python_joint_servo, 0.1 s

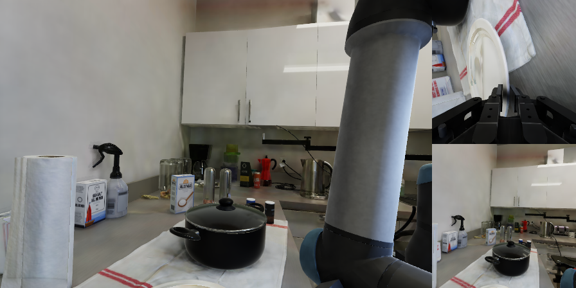R joints -142 -47 126 -186 -140 159, 430 264 42, 61 -50 -61, -48 39 -79, 10. Camera 401 528 320, 21 -98 0, -98 -21 4
arm.servo_j([-2.480, -0.821, 2.207, -3.243, -2.451, 2.779])
arm.gripper.move(0.010)

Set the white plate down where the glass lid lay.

arm.servo_j([-2.482, -0.810, 2.203, -3.251, -2.449, 2.779])
arm.gripper.move(0.000)
